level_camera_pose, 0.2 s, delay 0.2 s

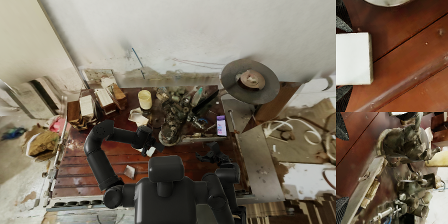R 221 1228 460, -49 61 62, 79 1 61, 95. L -138 1341 481, 0 100 0, -52 0 -86, 89. Camera 1339, 0 85 52, 100 0 0
R555807365451561562579501561095 L465835370500600500448500414089

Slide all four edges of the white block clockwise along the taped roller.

L465835371499600500449500414095
